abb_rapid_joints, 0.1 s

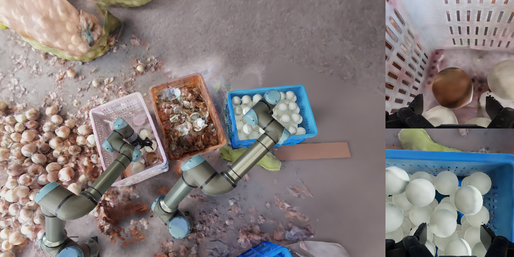R joints 29 -51 36 -77 -90 -53, 482 -904 331, 1 -1 -100, 13 99 -1, 76. L joints 46 -49 71 -105 -121 -57, 502 -193 104, -45 -28 -85, -30 94 -15, 88. Camera 110 -401 1612, 30 -9 -95, -25 -97 1
T_ROB_R: MoveAbsJ [28.8,-50.5,35.9,-77.2,-90.0,-53.0], vmax, fine, tool0;
T_ROB_R: g_MoveTo 76.0;
T_ROB_L: MoveAbsJ [45.8,-49.4,71.4,-104.8,-120.9,-57.0], vmax, fine, tool0;
T_ROB_L: g_MoveTo 87.6;

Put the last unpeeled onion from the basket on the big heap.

T_ROB_R: g_MoveTo 75.8;
T_ROB_L: MoveAbsJ [45.7,-49.3,71.7,-105.1,-121.1,-57.2], vmax, fine, tool0;
